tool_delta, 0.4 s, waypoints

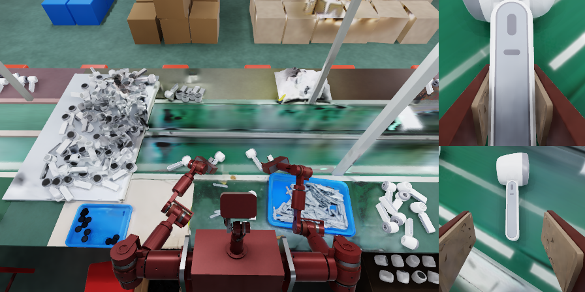R 279 1255 739, -35 73 60, 87 1 49, 46. L -63 1364 785, 38 81 45, 76 1 -65, 21. Camera 1363, -1 82 57, 100 1 0

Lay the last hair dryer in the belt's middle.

R500500500500500500501 L499500502500500500480
